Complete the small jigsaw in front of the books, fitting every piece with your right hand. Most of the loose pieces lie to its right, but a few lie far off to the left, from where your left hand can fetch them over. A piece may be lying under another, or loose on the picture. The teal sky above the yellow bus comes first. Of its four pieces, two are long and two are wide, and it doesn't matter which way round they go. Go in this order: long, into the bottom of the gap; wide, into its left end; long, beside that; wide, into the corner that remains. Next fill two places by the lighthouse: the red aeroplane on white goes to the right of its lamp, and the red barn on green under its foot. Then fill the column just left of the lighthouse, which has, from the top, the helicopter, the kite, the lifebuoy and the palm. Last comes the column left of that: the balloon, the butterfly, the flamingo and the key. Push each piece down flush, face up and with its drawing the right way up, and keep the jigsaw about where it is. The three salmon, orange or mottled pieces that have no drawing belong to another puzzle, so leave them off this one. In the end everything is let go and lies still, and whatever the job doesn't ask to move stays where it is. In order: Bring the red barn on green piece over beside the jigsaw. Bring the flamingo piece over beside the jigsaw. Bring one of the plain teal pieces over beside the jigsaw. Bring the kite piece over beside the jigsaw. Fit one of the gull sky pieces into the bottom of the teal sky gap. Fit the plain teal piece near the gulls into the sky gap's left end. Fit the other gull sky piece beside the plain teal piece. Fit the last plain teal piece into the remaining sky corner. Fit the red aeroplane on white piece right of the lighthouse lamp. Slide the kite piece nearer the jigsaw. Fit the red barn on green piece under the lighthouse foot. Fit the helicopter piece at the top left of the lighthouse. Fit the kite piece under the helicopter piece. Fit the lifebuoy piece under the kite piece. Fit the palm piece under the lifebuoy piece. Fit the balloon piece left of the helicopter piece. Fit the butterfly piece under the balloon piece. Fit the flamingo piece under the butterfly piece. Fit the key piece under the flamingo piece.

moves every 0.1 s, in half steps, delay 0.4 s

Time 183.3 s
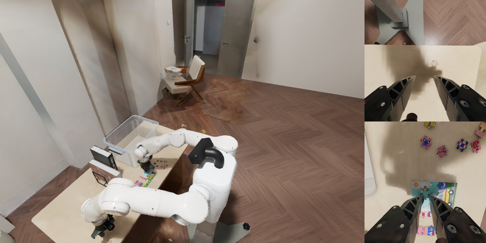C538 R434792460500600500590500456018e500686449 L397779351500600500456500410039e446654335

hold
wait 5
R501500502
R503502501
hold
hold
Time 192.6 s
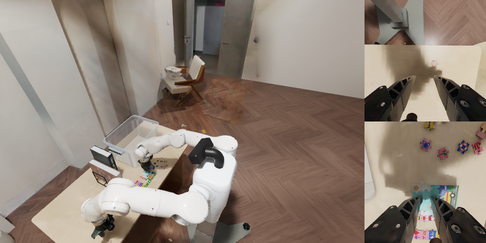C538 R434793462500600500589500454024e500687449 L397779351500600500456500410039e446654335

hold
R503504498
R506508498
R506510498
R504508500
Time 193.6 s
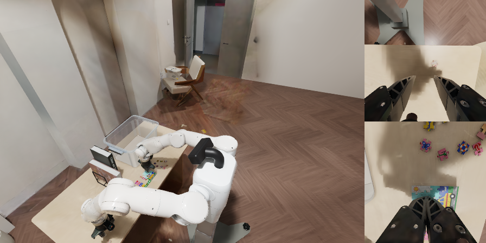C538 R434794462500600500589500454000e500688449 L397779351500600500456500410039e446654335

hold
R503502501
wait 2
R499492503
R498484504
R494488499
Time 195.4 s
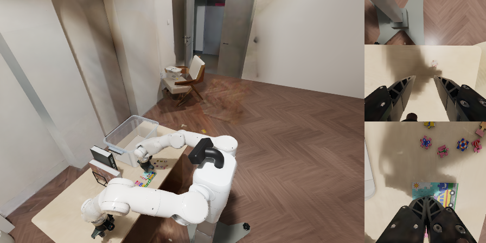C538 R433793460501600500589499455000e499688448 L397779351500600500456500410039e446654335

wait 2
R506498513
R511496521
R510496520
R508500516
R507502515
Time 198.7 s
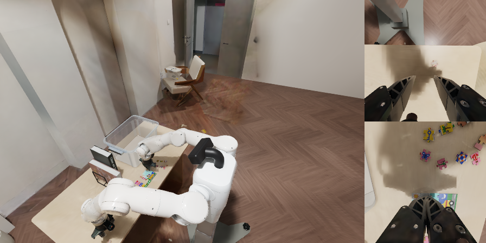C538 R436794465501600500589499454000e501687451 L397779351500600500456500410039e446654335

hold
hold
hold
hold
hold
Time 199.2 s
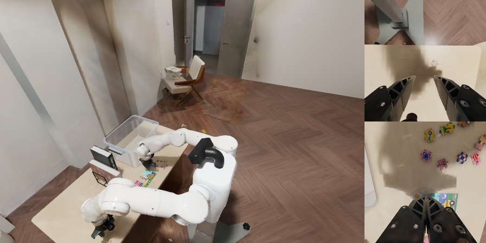C538 R436794466500600500589500454000e501687451 L397779351500600500456500410039e446654335

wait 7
R502496499
R502492499
R493492493
R488494489
R489498483
R493500485
R494500487
R494500487
R494500487
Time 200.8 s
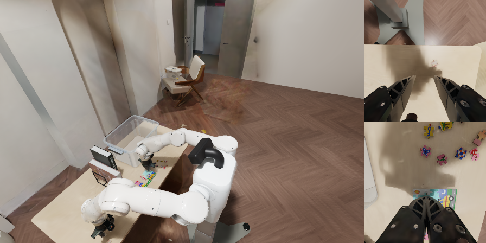C538 R435792463500600500589499454000e500686450 L397779351500600500456500410039e446654335

R495500492
R498500497
hold
hold
hold
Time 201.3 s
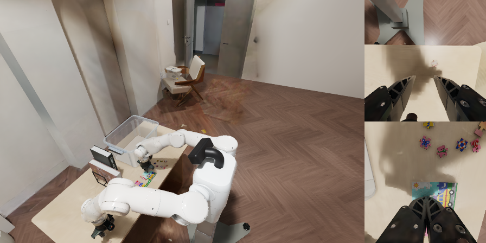C538 R433792460501600500589499454000e499687448 L397779351500600500456500410039e446654335

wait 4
R500500507
R503500512
R505502516
R505502516
R506506510
R508512505
R506510501
R504506502
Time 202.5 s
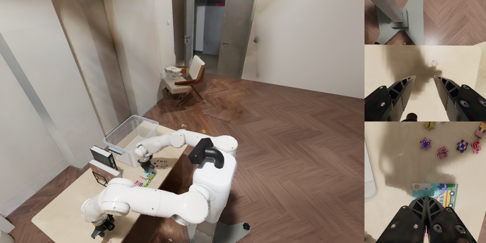C538 R433792461500600499589500454000e500687449 L397779351500600500456500410039e446654335

R502502503
R504502502
R502502503
R502502503
hold
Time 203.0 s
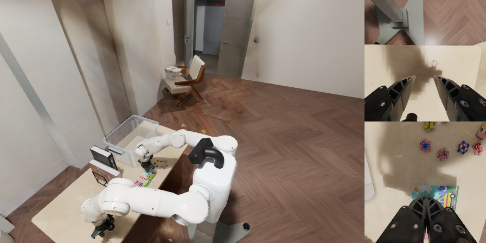C538 R434794462500600499589500454000e500688449 L397779351500600500456500410039e446654335

hold
hold
R500494500
R497486499
R495488496
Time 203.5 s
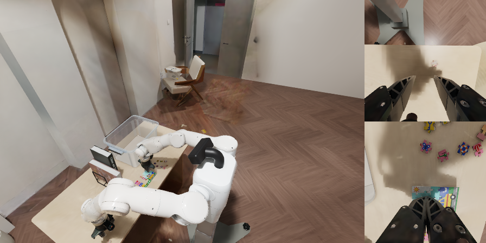C538 R434794462500600500589500454000e500688449 L397779351500600500456500410039e446654335

R492494491
R493500485
R493500488
R496498493
R498498497
R496498498
R494496499
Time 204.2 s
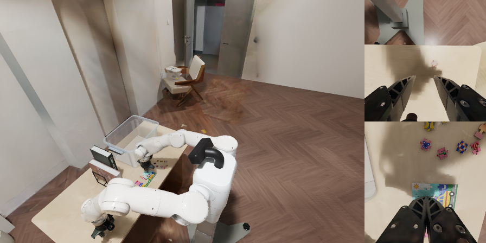C538 R434793461501600500589499455000e500687448 L397779351500600500456500410039e446654335

R496496498
hold
hold
hold
hold
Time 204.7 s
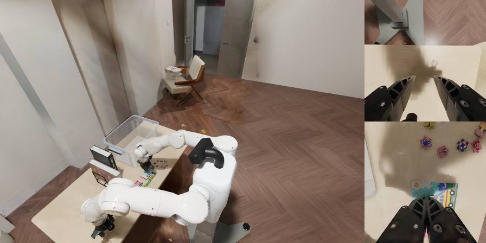C538 R433793460501600500589499454000e499688448 L397779351500600500456500410039e446654335

R496500509501500502500
R495500515
R495502518502500503500
R499506517
R501504516
R500504512
R502506506
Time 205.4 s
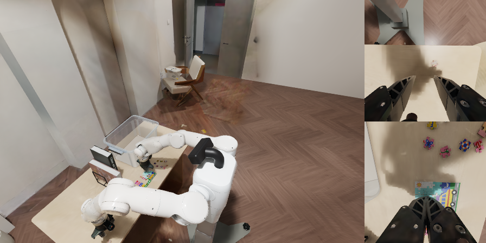C538 R432792461499600500589501454000e499688448 L397779351500600500456500410039e446654335

R503508501
R504508500
R504508500
R503506501
R504504502
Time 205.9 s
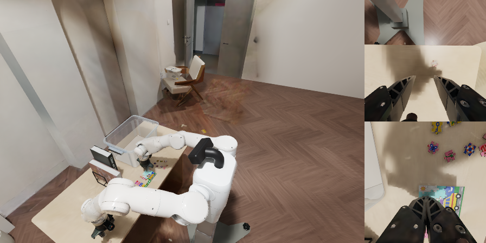C538 R431792464498600500589502454000e500690448 L397779351500600500456500410039e446654335

R504502502
R504502502
hold
hold
hold
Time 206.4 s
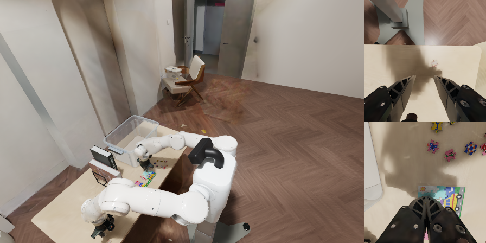C538 R431793464498600500589502454000e500691447 L397779351500600500456500410039e446654335

hold
R502500499
R503500498
R503500498
R503498498499500498500
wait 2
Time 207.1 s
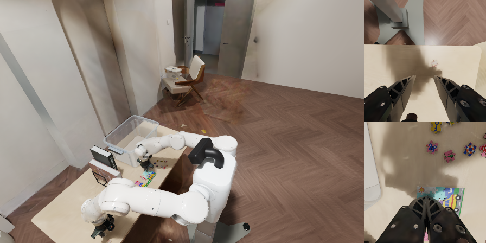C538 R432794464499600501589501454000e500691448 L397779351500600500456500410039e446654335

R501504494
R500502496
R501502497
hold
hold
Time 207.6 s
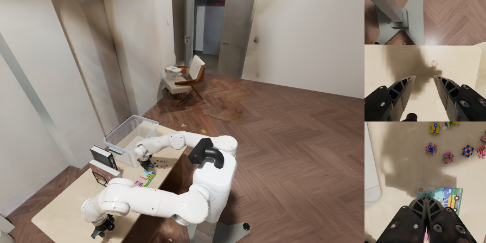C538 R432793464499600501589501454000e500690448 L397779351500600500456500410039e446654335

hold
R500496500
R500492500
R500492496
R501494490
R502496485
R500496486
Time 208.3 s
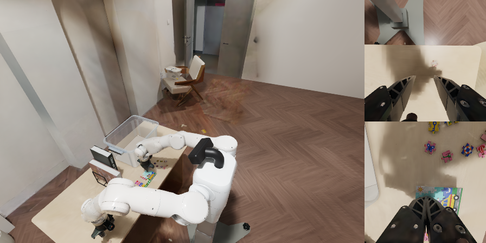C538 R433793463500600500589500455000e500690448 L397779351500600500456500410039e446654335

R500498488
R498498494
R499496498
R497496499
R497496499
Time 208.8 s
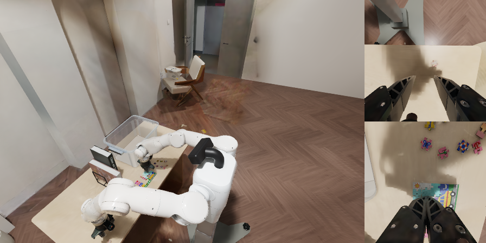C538 R434793461500600501589500455000e500687448 L397779351500600500456500410039e446654335

R497498499
R496498500
hold
hold
hold
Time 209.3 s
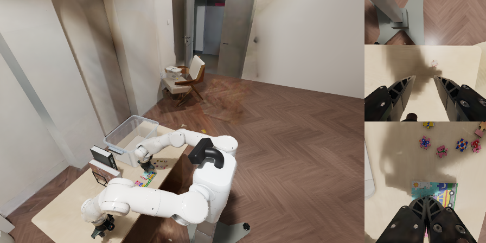C538 R434793460500600500589500455000e500686448 L397779351500600500456500410039e446654335

hold
hold
hold
hold
hold
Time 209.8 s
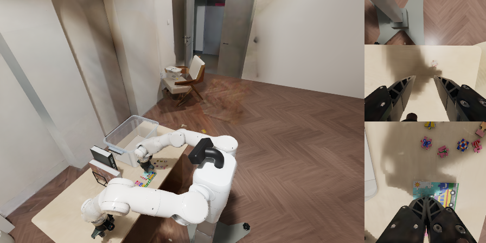C538 R433792460500600500589501454000e500687449 L397779351500600500456500410039e446654335

R502500518
R501500532
R501500539
R503502534
R502502529501500502500
R503502527
R502502525504500502500
R502504522
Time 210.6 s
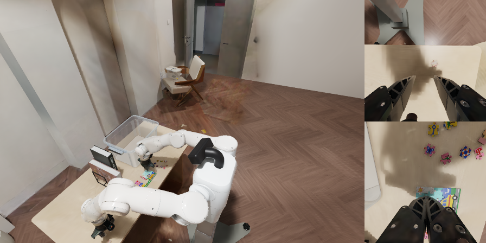C538 R433792465499600500589500455000e500689449 L397779351500600500456500410039e446654335

R504502521
R502502515
R504504510
R502506506
R502504506
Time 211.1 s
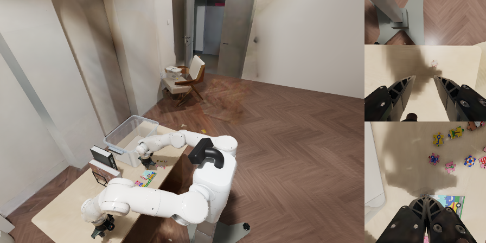C538 R433793469498600500589502455000e501690450 L397779351500600500456500410039e446654335

R502504503e500496504
R502502503
hold
R502502506
R502502506
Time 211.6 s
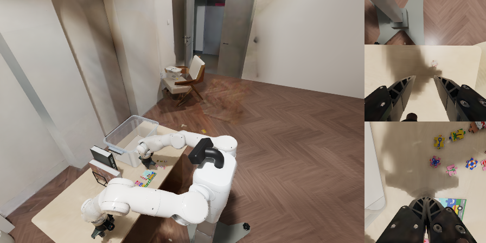C538 R433794470498600500589502454000e501692450 L397779351500600500456500410039e446654335

Re500492504
Re500490504
Re500490504
Re500490504
Re500490504
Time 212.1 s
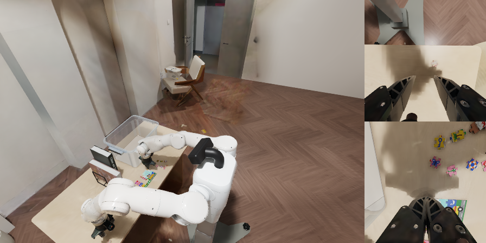C538 R433794471498600501589502455000e501692450 L397779351500600500456500410039e446654335

R499498498e500490504
R498498497e499490503
R495498496
R495498496501500502500
R500502496e500490504
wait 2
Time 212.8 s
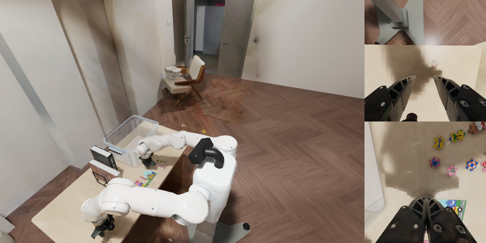C538 R434794471498600501589502455000e501692450 L397779351500600500456500410039e446654335

hold
hold
hold
R501492502
R501488502
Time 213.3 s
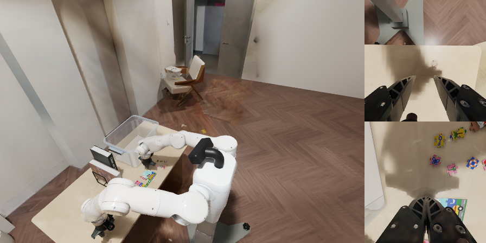C538 R433794470498600501589503455000e501691450 L397779351500600500456500410039e446654335

R498488485
R497494466498500497500
R499496461
R498500475
R499500479
R498500478
R498500478499500498500
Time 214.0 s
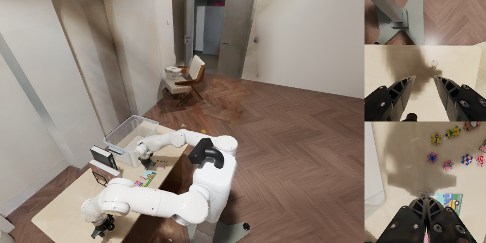C538 R433792467499600501589502455000e501688450 L397779351500600500456500410039e446654335

R498500482
R500500481
R502502480
R499500479
R497500488
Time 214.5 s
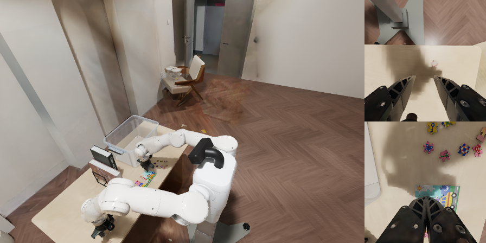C538 R433792462499600501589501455000e500687449 L397779351500600500456500410039e446654335

R498500494
hold
hold
hold
hold
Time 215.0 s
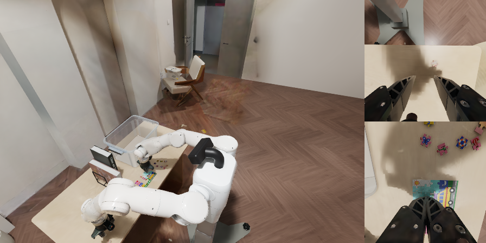C538 R433792459500600501589501454000e499686448 L397779351500600500456500410039e446654335

hold
R503502505
R506504510
R508504516
R508506516
R508506516
R507508512
R507510507
R507510503
